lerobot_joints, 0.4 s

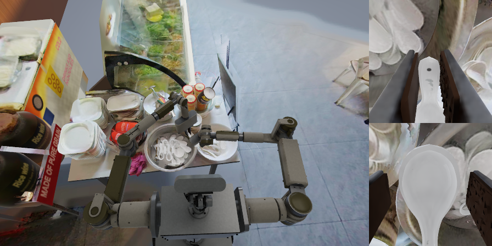R joints -9 80 -94 -109 -80 50, 470 -27 167, 20 14 -97, -58 82 0, 55. L joints 3 96 -40 84 -89 98, 533 19 180, -11 -8 -99, 58 -82 0, 14. Camera -128 43 1385, 52 0 -85, -3 -100 -2
{"right_j1.pos": -8.7, "right_j2.pos": 79.8, "right_j3.pos": -94.0, "right_j4.pos": -109.3, "right_j5.pos": -79.9, "right_j6.pos": 50.0, "right_grip.pos": 65, "left_j1.pos": 3.2, "left_j2.pos": 96.5, "left_j3.pos": -40.1, "left_j4.pos": 84.5, "left_j5.pos": -89.0, "left_j6.pos": 98.4, "left_grip.pos": 17}

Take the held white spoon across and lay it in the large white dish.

{"right_j1.pos": -9.0, "right_j2.pos": 79.9, "right_j3.pos": -94.0, "right_j4.pos": -109.7, "right_j5.pos": -79.9, "right_j6.pos": 50.2, "right_grip.pos": 0, "left_j1.pos": 3.2, "left_j2.pos": 96.5, "left_j3.pos": -40.1, "left_j4.pos": 84.5, "left_j5.pos": -89.0, "left_j6.pos": 98.5, "left_grip.pos": 0}
